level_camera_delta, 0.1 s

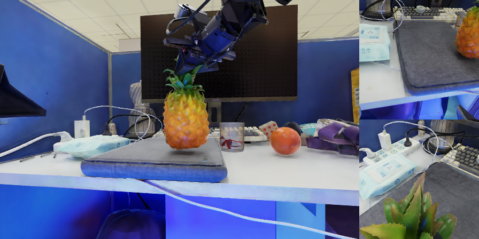R 7 -96 425, -55 36 75, 81 0 59, 19. L -232 -3 273, 41 25 88, 91 -13 -39, 88. Camera 115, 0 2 100, 100 1 0

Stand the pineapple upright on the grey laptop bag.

R497507500501499500481
